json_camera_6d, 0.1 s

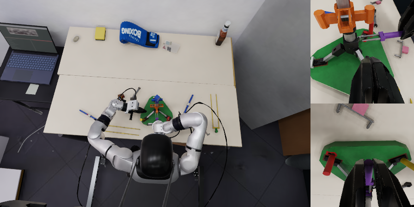R 13 126 1011, -3 9 100, -100 7 -3, 10. L -61 45 1012, 90 22 39, -9 94 -33, 0. Camera 1079, 1 -33 -94
{"right": {"position": [0.013, 0.126, 1.011], "rotation": [0.075, 0.994, -0.083, -0.997, 0.072, -0.034], "gripper": 0.010}, "left": {"position": [-0.061, 0.045, 1.012], "rotation": [0.434, -0.264, -0.861, -0.086, 0.940, -0.331], "gripper": 0.000}}

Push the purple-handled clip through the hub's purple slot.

{"right": {"position": [0.014, 0.121, 1.013], "rotation": [0.075, 0.994, -0.080, -0.997, 0.072, -0.037], "gripper": 0.000}, "left": {"position": [-0.061, 0.045, 1.011], "rotation": [0.434, -0.264, -0.861, -0.086, 0.940, -0.331], "gripper": 0.000}}
